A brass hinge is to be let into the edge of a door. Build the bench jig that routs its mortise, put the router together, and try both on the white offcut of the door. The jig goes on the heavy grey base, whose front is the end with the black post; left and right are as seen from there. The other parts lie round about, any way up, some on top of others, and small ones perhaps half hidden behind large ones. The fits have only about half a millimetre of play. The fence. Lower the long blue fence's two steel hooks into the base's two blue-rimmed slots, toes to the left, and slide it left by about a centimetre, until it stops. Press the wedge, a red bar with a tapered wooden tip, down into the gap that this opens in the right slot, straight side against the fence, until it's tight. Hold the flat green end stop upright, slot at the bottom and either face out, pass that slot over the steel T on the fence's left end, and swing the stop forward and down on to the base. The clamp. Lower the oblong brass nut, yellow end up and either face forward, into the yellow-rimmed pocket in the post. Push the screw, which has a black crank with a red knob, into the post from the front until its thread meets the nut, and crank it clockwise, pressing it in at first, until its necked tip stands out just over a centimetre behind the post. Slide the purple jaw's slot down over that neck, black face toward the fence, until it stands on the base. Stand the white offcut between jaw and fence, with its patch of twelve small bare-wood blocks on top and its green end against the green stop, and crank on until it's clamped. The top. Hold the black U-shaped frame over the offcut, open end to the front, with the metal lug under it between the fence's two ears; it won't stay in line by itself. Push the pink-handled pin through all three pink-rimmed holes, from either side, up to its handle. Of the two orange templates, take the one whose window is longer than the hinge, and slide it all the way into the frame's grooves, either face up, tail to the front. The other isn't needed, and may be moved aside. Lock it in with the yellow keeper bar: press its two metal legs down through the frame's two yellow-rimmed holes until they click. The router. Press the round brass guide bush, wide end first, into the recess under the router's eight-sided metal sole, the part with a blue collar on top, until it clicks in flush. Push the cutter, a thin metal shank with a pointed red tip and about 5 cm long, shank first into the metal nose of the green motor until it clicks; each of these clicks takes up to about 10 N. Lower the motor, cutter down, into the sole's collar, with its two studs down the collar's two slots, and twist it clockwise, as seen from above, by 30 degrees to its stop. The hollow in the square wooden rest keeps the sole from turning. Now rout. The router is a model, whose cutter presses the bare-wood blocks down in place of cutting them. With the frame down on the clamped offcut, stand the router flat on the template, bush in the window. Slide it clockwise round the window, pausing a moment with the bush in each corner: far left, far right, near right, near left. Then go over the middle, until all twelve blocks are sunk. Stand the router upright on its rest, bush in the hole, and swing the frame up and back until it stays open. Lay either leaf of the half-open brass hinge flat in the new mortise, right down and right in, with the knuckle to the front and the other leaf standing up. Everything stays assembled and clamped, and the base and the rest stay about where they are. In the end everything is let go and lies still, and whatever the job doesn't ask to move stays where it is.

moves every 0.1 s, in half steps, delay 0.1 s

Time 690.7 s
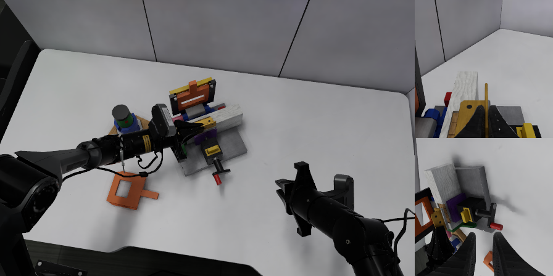C568 R537668291469579553511558419013 L494687334589527538539501408003

L494506515
L494506515
L496502511
L497496509
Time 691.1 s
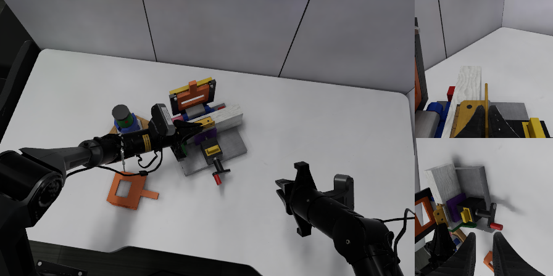C568 R537668291469579553511558419013 L493690336589527538539499408003

L499492506
L499490506506500497498
L499490506
L499490506
L499492506
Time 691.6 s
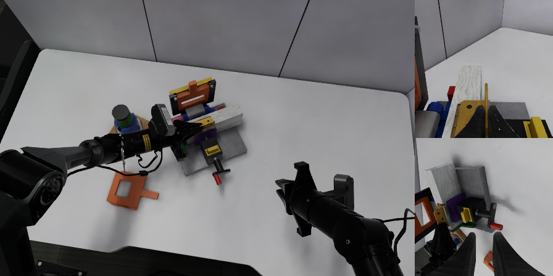C568 R537668291469579553511558419013 L493690336589526537539500408003

L499496504
L498498502
hold
hold
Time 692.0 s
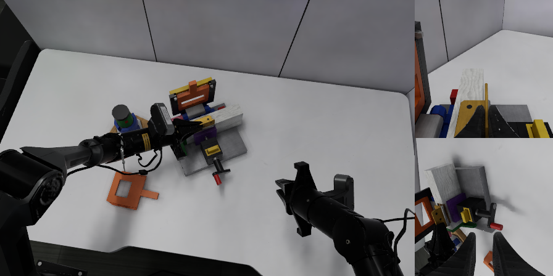C568 R537668291469579553511558419013 L493689337589525538539501408003

hold
L502502498495500509498
L503504495493500517498
L504506497491500522498
L504502497491500522498
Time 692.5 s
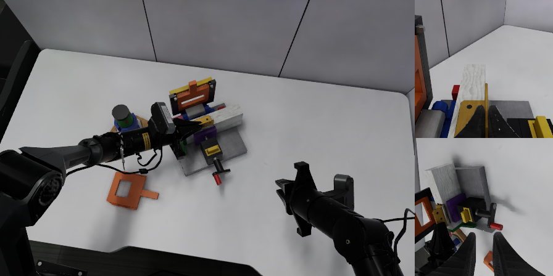C568 R537668291469579553511558419013 L493690337588530538540501408003

L505502495494502515498
L503504495497502509498
L503504495
L502504498
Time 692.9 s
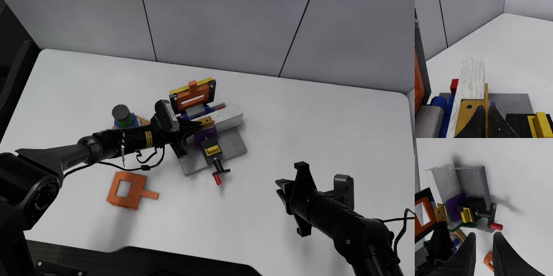C568 R537668291469579553511558419013 L493691337586536537539501408003

L502504498
L502504498
L501504496
L502504498
L502502498
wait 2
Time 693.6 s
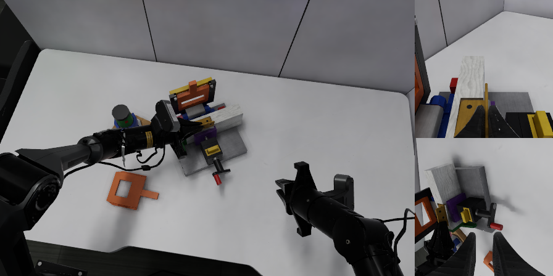C568 R537668291469579553511558419013 L493691337585537536539501408003

hold
hold
L502500500
L504498499500498500498
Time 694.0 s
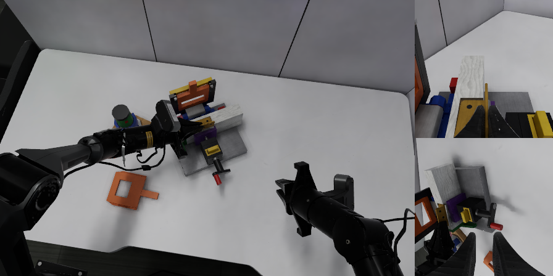C568 R537668291469579553511558419013 L493691337585537536539501408003

L504498499
L504500501
L502500502
hold
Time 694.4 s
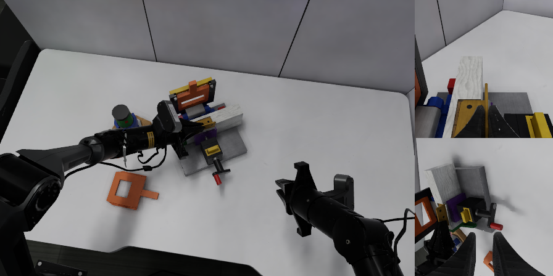C568 R537668291469579553511558419013 L494691337585538536539501408003

L499500504501498496498
L497502505503498491498
L495504505504498487498
L494504503506498485498
L494504503506500485498
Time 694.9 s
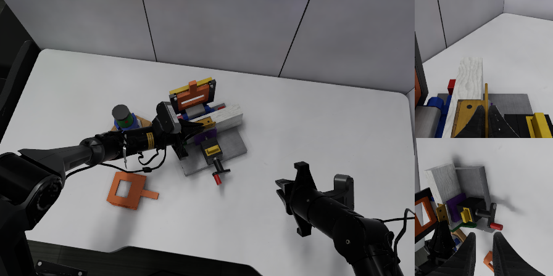C568 R537668291469579553511558419013 L494691337586535537539501408003

L495504505504500487498
L494504503504500487498
L494504503504498487498
L495502505503498491498
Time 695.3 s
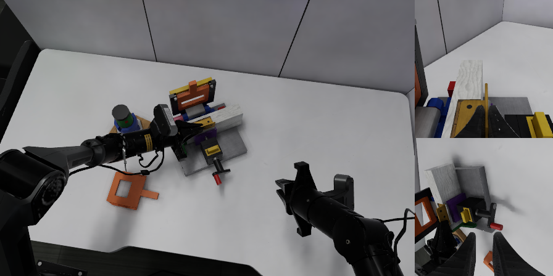C568 R537668291469579553511558419013 L494692336588529537539502408003

L493500507501498494498
L493500509
L493500509
L495500509
L495500509
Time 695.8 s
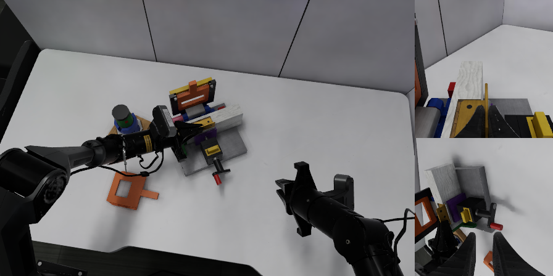C568 R537668291469579553511558419013 L494692336589527538539501408003

L495500509
L495500509
L495500509
L495500509
L495500507
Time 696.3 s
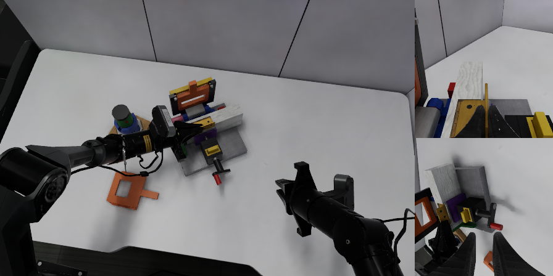C568 R537668291469579553511558419013 L493692337589526538539501408003

L497500507
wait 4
L500500500
L500500498500500500514
L500500498500500500513
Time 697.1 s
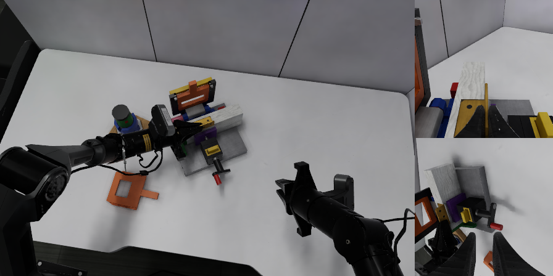C568 R537668291469579553511558419013 L493692337589526538539501408004

L500500498500500500509
L501504494
L501504494
L501504494
L503504493
L503502493
L488498488
L475492486
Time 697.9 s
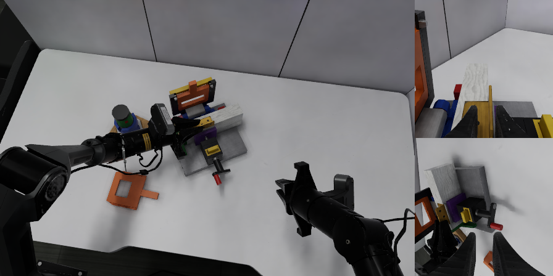C568 R537668291469579553511558419013 L493692338589525539540501408014

L466484481
L463476484
L461466482
L458460481
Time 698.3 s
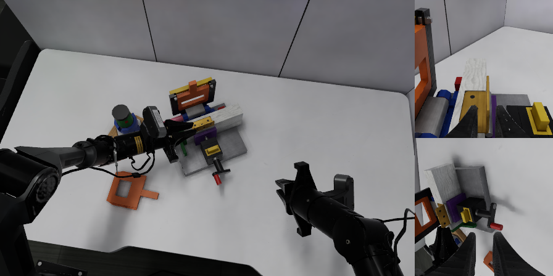C568 R537668291469579553511558419013 L488690335589526539540500408014

L451444476
L445434475
L442428471
L442428471
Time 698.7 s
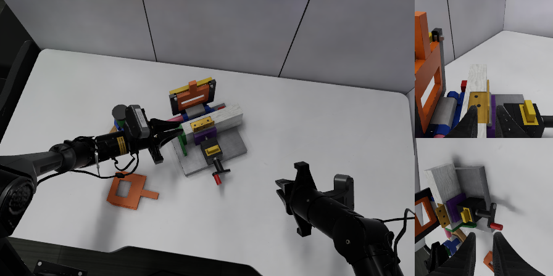C568 R537668291469579553511558419013 L479682332589525539540502408014

L462454478
L482478487
L495494493
L499496494
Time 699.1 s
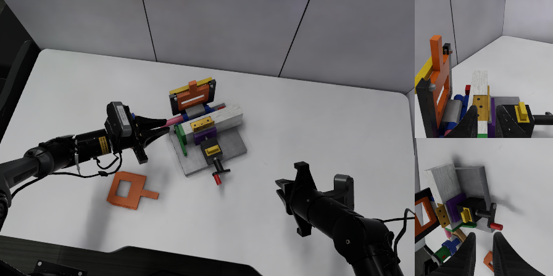C568 R537668291469579553511558419013 L473674330589525539540502408014

L499496494
L499496496
hold
hold
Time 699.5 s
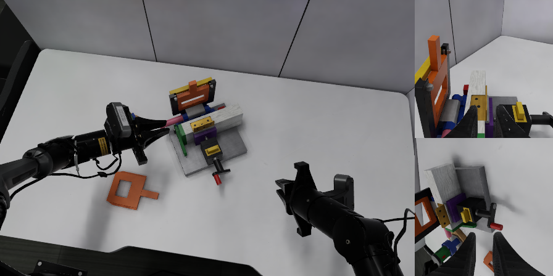C568 R537668291469579553511558419013 L473674329589525538539501408014

hold
hold
hold
hold
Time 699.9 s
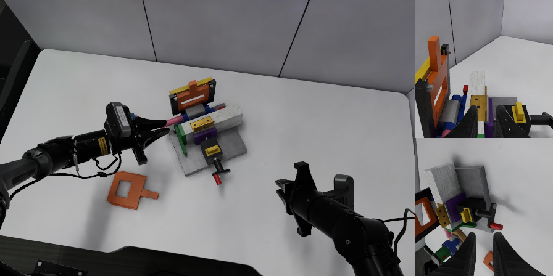C568 R537668291469579553511558419013 L473674329589525538539501408014

hold
hold
hold
hold
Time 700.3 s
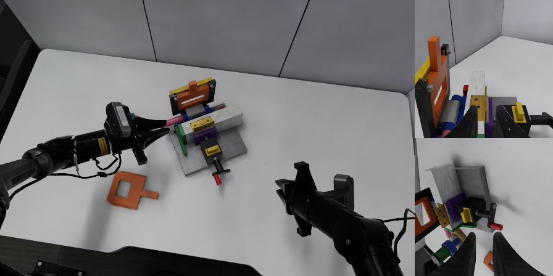C568 R537668291469579553511558419013 L473674329589525538539501408014

hold
hold
hold
hold
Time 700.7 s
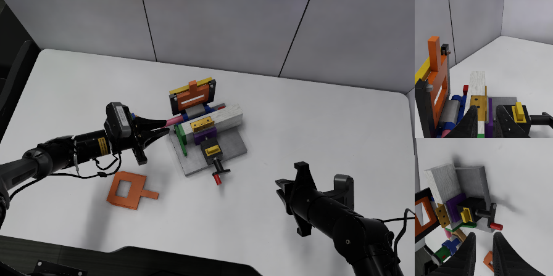C568 R537668291469579553511558419013 L473674329589525538539501408014

done
